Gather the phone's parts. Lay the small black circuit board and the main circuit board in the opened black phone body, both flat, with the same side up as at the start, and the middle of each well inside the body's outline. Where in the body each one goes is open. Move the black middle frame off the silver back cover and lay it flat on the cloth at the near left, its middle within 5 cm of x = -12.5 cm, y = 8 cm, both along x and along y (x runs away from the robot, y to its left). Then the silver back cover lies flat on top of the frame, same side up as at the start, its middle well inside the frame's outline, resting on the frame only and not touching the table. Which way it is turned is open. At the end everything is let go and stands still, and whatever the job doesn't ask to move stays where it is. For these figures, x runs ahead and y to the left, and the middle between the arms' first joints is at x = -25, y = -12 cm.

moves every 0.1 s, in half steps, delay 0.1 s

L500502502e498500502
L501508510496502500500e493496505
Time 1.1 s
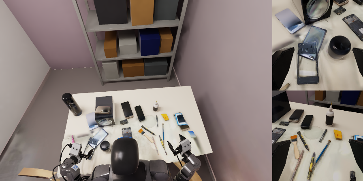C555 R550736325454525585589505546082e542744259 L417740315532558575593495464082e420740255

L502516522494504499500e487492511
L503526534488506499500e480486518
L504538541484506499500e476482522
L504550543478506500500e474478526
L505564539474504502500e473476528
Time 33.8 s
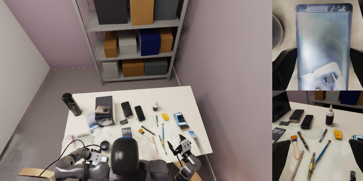C555 R550736325454525585589505546082e542744259 L428779303535593492479499402070e407701279

L503512488494504499490e513492533
L501514488494502499490e513492533
L501512490e513492531
L501508492e512494523
L501506490e512492519
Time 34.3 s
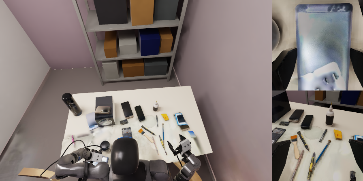C555 R550736325454525585589505546082e542744259 L429781302535593491478499403070e407701281

L499504490e512492517
L501504490e512492517
L501504490e512492519
L501504490e512492517
L501502494e513492515
Le513492515
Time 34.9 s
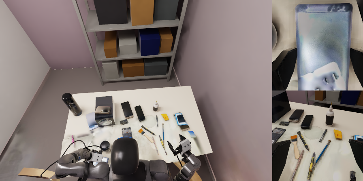C555 R550736325454525585589505546082e542744259 L429781302535593489477498403070e407701282

Le513492515
Le513492515
L498502500500500502514
L498500500500500500509
L500500500500500500507
hold
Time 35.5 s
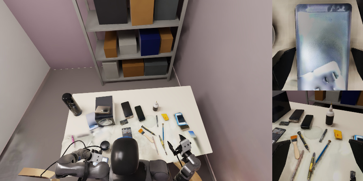C555 R550736325454525585589505546082e542744259 L428781301535593489478497403077e407701282

hold
hold
L498488500
L498476500
L500468502
L502472502
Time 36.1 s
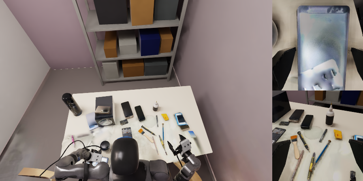C555 R550736325454525585589505546082e542744259 L428779301536593490479497402077e407701278

L496472502
L492470501
L488466503
L489466505502506500500e504488482
L488466505502506500500e505484488
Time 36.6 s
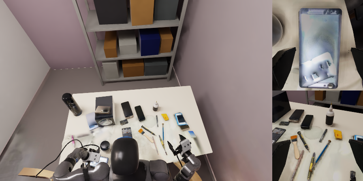C555 R550736325454525585589505546082e542744259 L426773300536593489480496402077e407701270

L493470513506504501500
L498476526512502499500
L499490510
L501494506
L502496504
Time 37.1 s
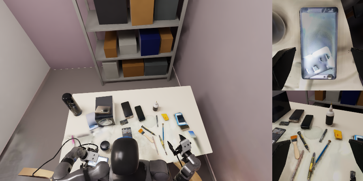C555 R550736325454525585589505546082e542744259 L425769301535593489478497403077e408700269

L502496504
L500496504
L502498504
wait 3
R504506504498502502500e502500504
R514522519489504505500e509500513
R529550537479510508500e520500528
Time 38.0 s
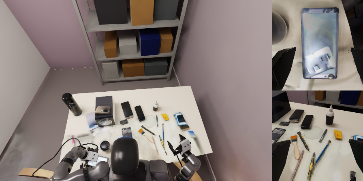C555 R550736325454525585589506546082e542744260 L425769301535593489477497403077e408700269

R543582554463514509500e528498543
R549610561451518506500e531498553
R553632557438520496500e535492559
R554644541429522486500e533488561
R562640524426520473500e531484561
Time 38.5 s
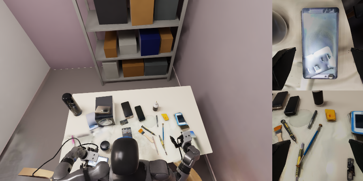C555 R559755337462549578593520532082e548743270 L425769301535593489477497403077e408700269

R568624504429518463500e527482557
R573600489436516458500e522480550
R568570482447514461500e517484538
R552540483467510471500e510488525
R529516491484506482500e505494512
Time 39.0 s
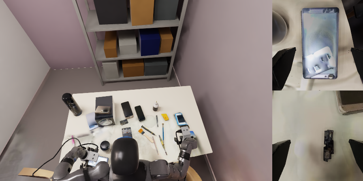C555 R571777338486586550599508514082e553740281 L425769301535593489477497403077e408700269

R514502497495502491500
R508494505
R508492505
R507492507
R507492507
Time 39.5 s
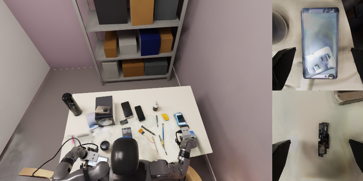C555 R573779336490589545599505512082e553740282 L425769301535593489477497403077e408700269

R506494505
R504496502
hold
hold
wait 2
R504504500500500500460
